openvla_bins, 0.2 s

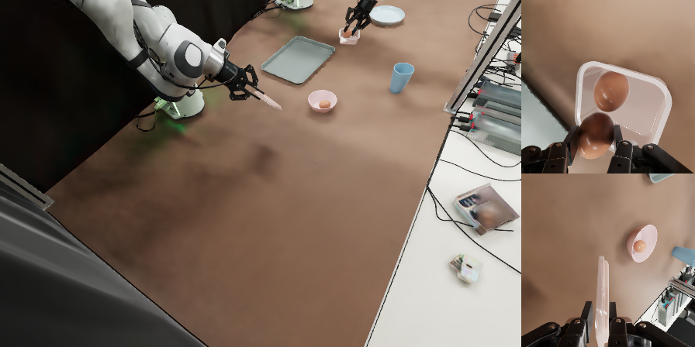R -8 -283 996, 76 34 56, 56 -78 -29, 20. L 453 -728 1431, -42 64 64, 90 26 34, 41. Camera 863, -8 -56 -82

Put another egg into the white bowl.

128 128 128 128 128 128 1 121 138 109 123 146 132 2
